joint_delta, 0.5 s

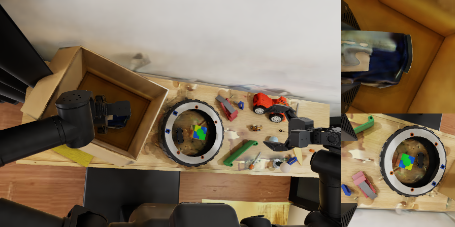R joints -153 -106 130 -129 -13 26 101, 341 -346 244, 7 32 -94, 98 14 13, 106. L joints 59 114 50 -134 56 59 -28, 340 225 46, 7 -14 -99, -99 -16 -5, 89. Camera 277 230 1019, 9 -27 -96, 8 -96 28

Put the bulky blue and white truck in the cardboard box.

R613502430609507501474499 L507503498503500497505459
